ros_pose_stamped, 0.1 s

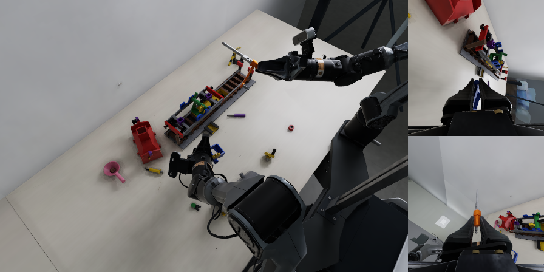R 304 -50 347, 74 67 10, 46 -39 -80, 14. L 358 131 89, 56 -58 -59, 25 -56 79, 10. Camera 103 413 797, 34 -40 -85, -76 -65 0
right_pose: {position: {x: 0.3037, y: -0.0498, z: 0.3472}, orientation: {x: -0.669, y: 0.064, z: -0.497, w: 0.549}}
right_gripper: {position: 0.0137}
left_pose: {position: {x: 0.3584, y: 0.1313, z: 0.0892}, orientation: {x: 0.857, y: 0.245, z: 0.213, w: 0.401}}
left_gripper: {position: 0.0104}

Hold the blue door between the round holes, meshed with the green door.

right_pose: {position: {x: 0.3037, y: -0.0498, z: 0.3469}, orientation: {x: -0.669, y: 0.064, z: -0.497, w: 0.548}}
right_gripper: {position: 0.0000}
left_pose: {position: {x: 0.3597, y: 0.1335, z: 0.0918}, orientation: {x: 0.856, y: 0.247, z: 0.216, w: 0.399}}
left_gripper: {position: 0.0000}
